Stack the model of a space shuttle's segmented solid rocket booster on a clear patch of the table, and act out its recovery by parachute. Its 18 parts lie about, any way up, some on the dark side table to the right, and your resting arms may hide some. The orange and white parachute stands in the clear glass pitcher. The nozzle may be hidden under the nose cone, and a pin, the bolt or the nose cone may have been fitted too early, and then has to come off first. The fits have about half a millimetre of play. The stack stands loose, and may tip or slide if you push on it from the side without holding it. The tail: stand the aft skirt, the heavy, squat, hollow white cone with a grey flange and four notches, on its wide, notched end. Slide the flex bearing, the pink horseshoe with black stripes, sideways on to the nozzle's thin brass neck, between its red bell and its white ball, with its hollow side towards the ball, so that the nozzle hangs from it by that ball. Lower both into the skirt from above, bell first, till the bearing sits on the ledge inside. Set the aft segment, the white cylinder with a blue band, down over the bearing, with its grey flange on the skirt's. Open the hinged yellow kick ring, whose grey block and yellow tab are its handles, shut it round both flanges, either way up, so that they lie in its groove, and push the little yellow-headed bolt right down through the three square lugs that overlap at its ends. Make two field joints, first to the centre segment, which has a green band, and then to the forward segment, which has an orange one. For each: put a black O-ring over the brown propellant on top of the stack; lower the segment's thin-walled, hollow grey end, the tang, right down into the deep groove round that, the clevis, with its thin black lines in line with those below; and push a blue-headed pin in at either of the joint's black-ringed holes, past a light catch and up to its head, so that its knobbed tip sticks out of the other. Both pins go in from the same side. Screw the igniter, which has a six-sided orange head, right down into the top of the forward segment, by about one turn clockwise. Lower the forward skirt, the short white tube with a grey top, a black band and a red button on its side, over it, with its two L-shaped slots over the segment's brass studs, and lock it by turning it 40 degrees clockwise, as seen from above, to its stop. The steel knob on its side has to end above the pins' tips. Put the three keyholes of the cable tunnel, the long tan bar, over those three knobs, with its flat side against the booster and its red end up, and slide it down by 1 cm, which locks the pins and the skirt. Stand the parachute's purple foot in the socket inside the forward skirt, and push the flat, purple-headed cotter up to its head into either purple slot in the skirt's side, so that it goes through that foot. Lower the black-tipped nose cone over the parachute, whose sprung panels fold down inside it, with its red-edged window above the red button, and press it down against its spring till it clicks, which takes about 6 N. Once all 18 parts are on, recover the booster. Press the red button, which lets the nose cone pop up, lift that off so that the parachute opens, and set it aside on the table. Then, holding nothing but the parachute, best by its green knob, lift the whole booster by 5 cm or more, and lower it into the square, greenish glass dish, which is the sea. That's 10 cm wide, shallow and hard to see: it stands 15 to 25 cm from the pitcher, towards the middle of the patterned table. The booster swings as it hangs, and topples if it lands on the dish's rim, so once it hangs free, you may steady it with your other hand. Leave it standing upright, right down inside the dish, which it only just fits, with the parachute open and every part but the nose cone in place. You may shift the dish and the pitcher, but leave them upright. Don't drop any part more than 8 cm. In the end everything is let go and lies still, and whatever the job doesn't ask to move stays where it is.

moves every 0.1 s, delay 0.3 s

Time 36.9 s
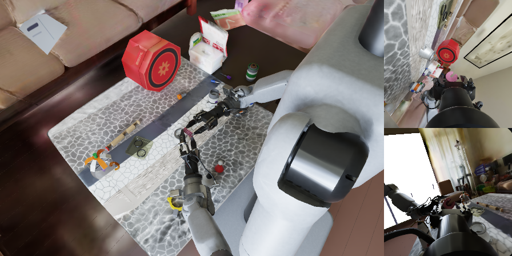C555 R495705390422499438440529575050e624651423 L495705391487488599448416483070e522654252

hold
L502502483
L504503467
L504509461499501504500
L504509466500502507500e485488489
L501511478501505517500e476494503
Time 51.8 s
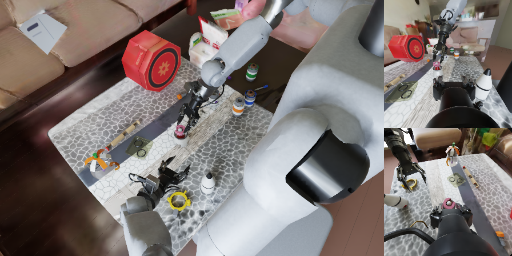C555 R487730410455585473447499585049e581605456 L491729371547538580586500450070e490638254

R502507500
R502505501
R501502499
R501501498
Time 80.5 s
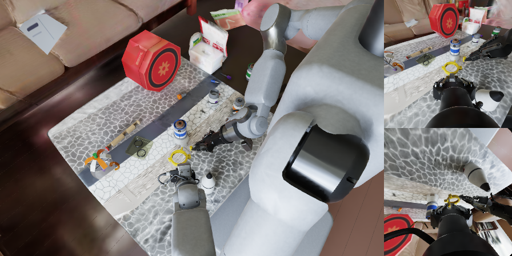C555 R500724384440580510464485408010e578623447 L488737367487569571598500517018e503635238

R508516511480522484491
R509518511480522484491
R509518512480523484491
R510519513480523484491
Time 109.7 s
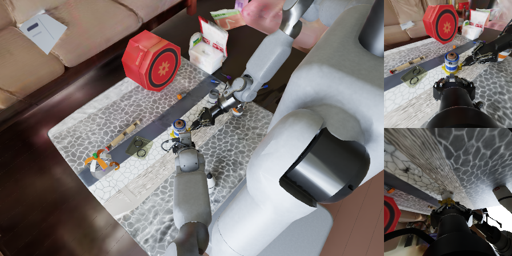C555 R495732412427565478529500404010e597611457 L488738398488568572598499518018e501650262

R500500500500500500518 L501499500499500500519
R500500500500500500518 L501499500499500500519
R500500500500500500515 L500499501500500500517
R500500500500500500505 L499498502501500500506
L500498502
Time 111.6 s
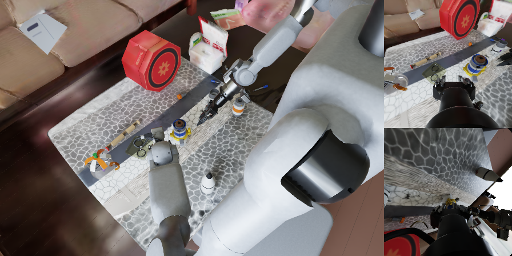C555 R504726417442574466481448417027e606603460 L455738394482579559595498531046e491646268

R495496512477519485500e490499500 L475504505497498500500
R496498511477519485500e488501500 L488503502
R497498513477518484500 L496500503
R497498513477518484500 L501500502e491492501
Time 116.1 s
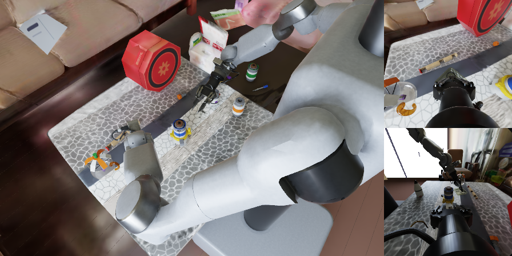C555 R502722429444545430421499562027e596621453 L438748403479582553593499537000e476638289

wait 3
L499497499500500500540
L498495499500500500540
L499496500500500500540
L501498502500500500522
L501499501500500500509
L501499501
L501501502
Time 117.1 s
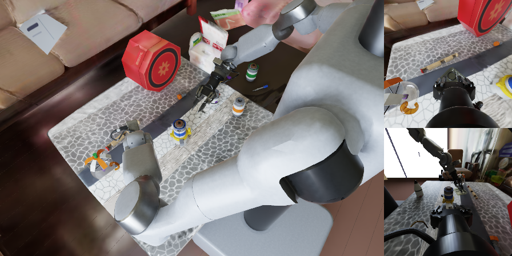C555 R502722429444545430421499562027e596621453 L437748402479582553593500537046e476638289

L501503501
L502504502
L503504501
L503503501
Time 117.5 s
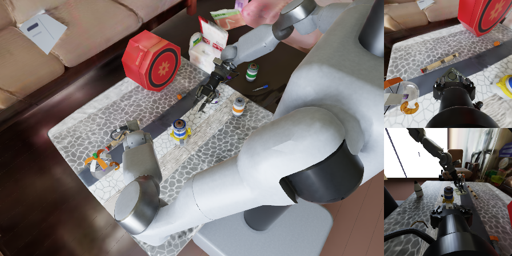C555 R502722429444545430421499562027e596621453 L437748402478582553593500537048e476638289

L503502500
L503502501
L503502501
L504501501500500499460
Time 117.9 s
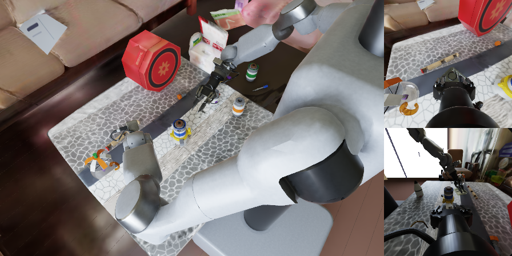C555 R502722429444545430421499562027e596621453 L437748402478582553593500537048e476638290

L504501501500500499460
L503501501500500499462
L503501501500500500462
L503501501500500500462
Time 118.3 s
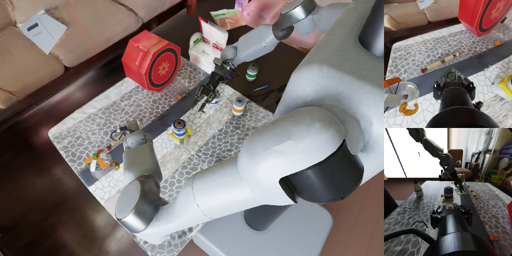C555 R502722429444545430421499562027e596621453 L437749402478582553593500537039e476638290

L504501501e498497501
L504501501e498497501
L503501500
L502501499
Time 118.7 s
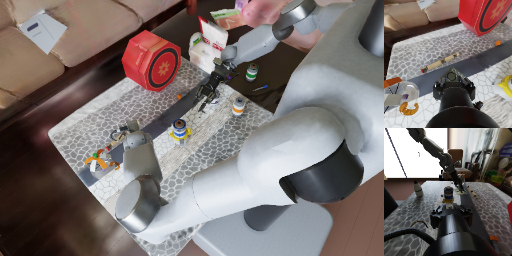C555 R502722429444545430421499562027e596621453 L437749402478582553592500538039e476638290

L502501499
L502501500
L502501500
L502501500
L502501500
L502501500
L502501500
L502501500
L502501500
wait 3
L501487500
L501473499
L507457504
L516449508503498501490
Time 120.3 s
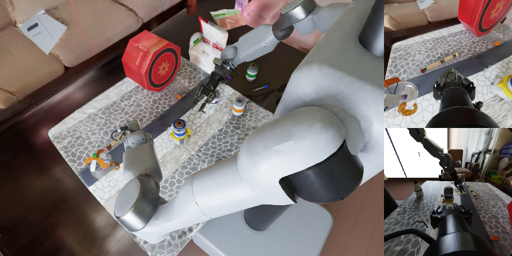C555 R502722429444545430421499562027e596621453 L439748402479583552593500537039e475637288

L533448513503498500490
L542452511502498500490e497493487
L550457513503498501490e498496493
L553463511502498501490
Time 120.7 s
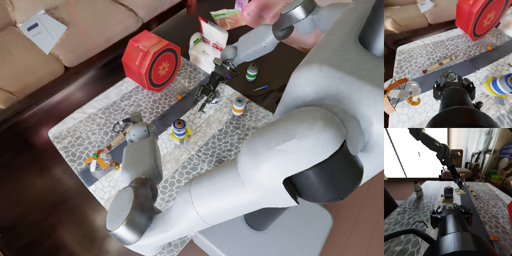C555 R502722429444545430421499562027e596621453 L448730402478583551592500540039e474634282

L558467511502498500490
L558467512502497500490
L550477512503497500490e502505514
L544489511503498500490e499502517
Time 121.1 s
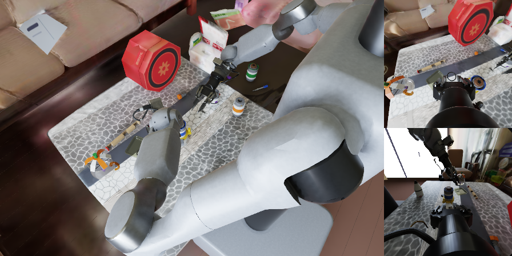C555 R502722429444545430421499562027e596621453 L469718405474582551590501544039e475635282

L529499505
L523500505500499500490
L508500501
L503499501e497497503
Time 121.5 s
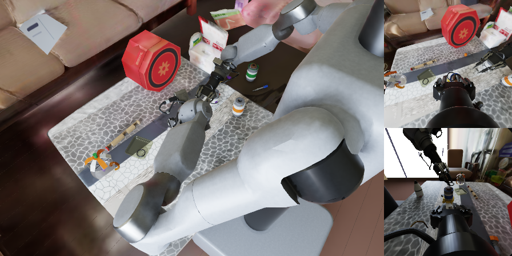C555 R502722429444545430421499562027e596621453 L485714409473581552589500546039e476638285

L497499500e495495501
L495498501
L495498500
L496497500
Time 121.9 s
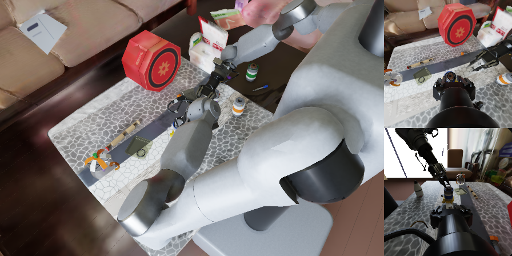C555 R502722429444545430421499562027e596621453 L488715409473582551589500546039e477639288

L496497501
L496497501
L496497501
L496497501
L496497501
L497498501
L497498500
L498499500
L498499501
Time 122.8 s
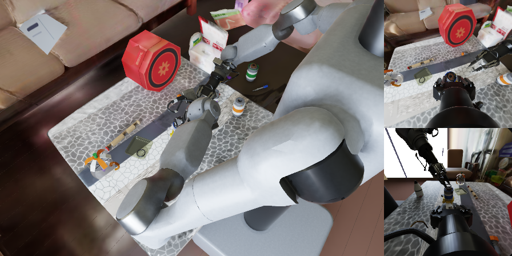C555 R502722429444545430421499562027e596621453 L487714409473581551588500547039e477638288

L499499501
L499499501
L499499501
L499499501
L499499501
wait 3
L498500500
L498501500
L498502500
L498502500501500499490e492491502
L498502500e490489502
L498504498
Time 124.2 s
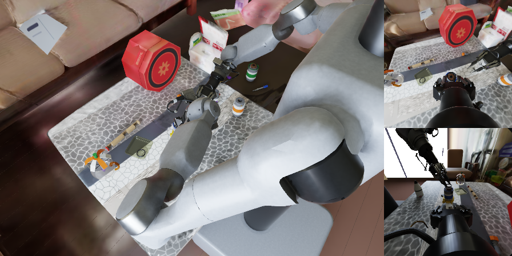C555 R502722429444545430421499562027e596621453 L486714410473581552588500547039e476637288

L501505498
L501505498
L501504498
L501504498e494493502
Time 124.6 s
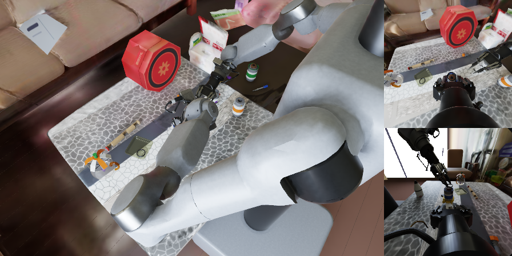C555 R502722429444545430421499562027e596621453 L485715410473581552588499548039e474636289

L502505498e494492503
L501506498
L502508498
L502509499
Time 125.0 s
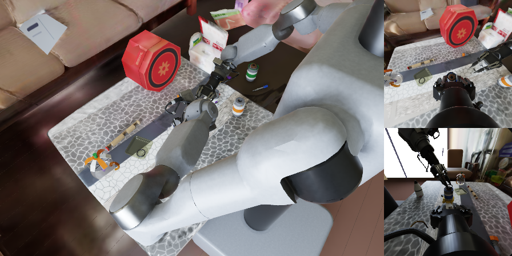C555 R502722429444545430421499562027e596621453 L485716410473581552588499548039e473635289

L502508498
L500500500500500500490
L500500500
hold
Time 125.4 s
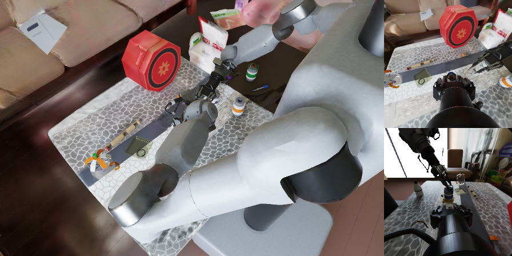C555 R502722429444545430421499562027e596621453 L485716411472580553588499547039e473634290

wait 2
L501501498
L502501498
L502501497
L502501496
L502501496
L503502496
L503502495
L503503495e497496499
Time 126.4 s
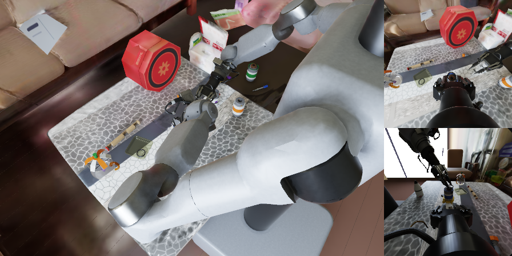C555 R502722429444545430421499562027e596621453 L485716411472580553588499548039e473634290

L503503495499500499490e496495499
L502501496
L500501498
L501502498
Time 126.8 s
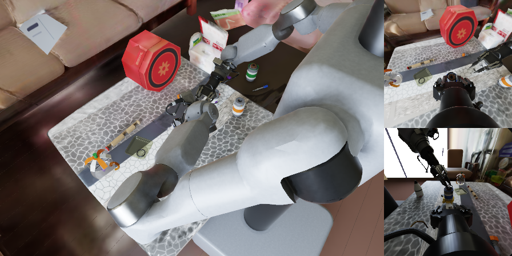C555 R502722429444545430421499562027e596621453 L486716410473580553588498548039e472634290

L501502498
L501502499
L501504499
L501505499
L503507499
L502510499
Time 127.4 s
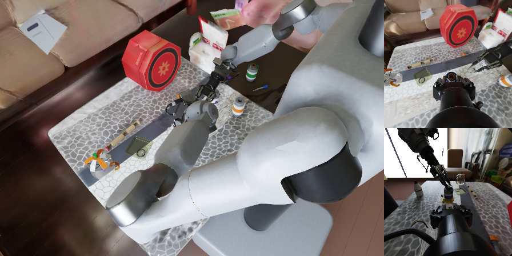C555 R502722429444545430421499562027e596621453 L486716409473580553588499548039e472633290

L502509498
L502505498
L502502499
L502502498
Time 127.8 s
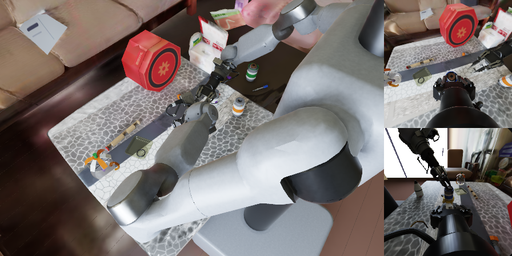C555 R502722429444545430421499562027e596621453 L486718410473581553588499548039e472634290

L502502498
L502502498
L502502498
L502502498
L501502498
L501502499
L501502499
L501502499
L501502499
L501502499
L501502499
L501501499
hold
R511499510500507499540 L501500499500500499520
R521498520500515499540 L501499499500500499520
R540499530499523499540 L504490493500500500518
R547498530498527499523 L506479487500500501506
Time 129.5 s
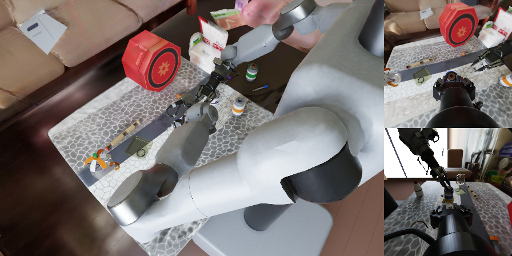C555 R504721433439545435427499568047e604618454 L486719409473581553588498548046e472633289

R552498533498529499512 L507483483507504503500
R548496532499529499500e560480491 L506490482513507504500
R549498532499529499500e552482489 L505513472518510505500
R548499533499530500500 L504521473523513507500
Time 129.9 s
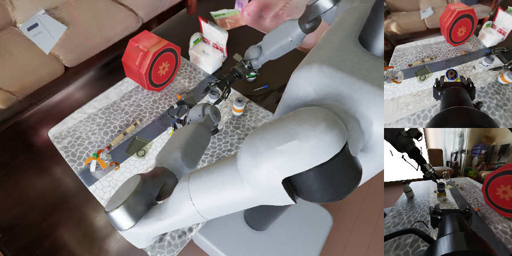C555 R520721448420546460455499589079e623611455 L488713406472577557589498546057e472632283

R548502533498530500500 L501534465522513508500
R548504533498529499500 L498534467523512509500
R549507534499529499500 L497531471520510508500
R549509535499529499500 L496530473516509507500
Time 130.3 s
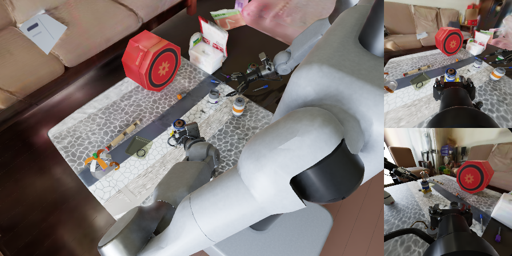C555 R542721467412546504504500600080e642603451 L490719397480546587597495525057e476631267

R549512534499529499500 L496519484512507505500e521521496
R549513536499529499500 L495516488508504504500e521519495
R549515535499529499500e507510492 L492504497505500502500
R548515535500529499500e506513492 L493501502
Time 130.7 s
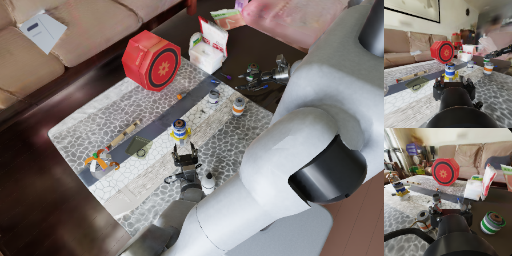C555 R559723482420547537542500591080e647602449 L491728388489526596599499512057e481635263

R541513531500526500500 L495496504
R535511528500522500500 L495496504e509505492
R525507521500515500500 L495496504e512505490
R518505514500510500500 L493496502
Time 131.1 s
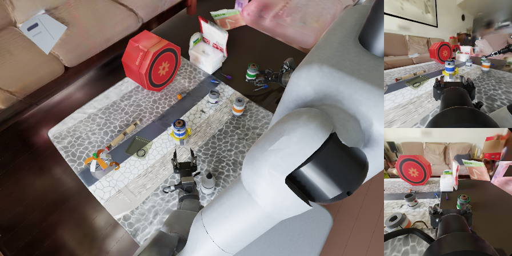C555 R580729498445548568578500563080e649605447 L490730386490522597599500511057e486639262

R509503507500506500500 L494496503
R502501502 L495496503
L495496503
L495496503
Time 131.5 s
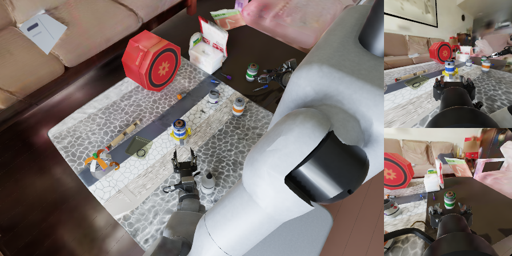C555 R586731503454548574585500553080e649607446 L490730386489522597599499511057e488640260

L495496503
L497497502
L498498502
L499498501
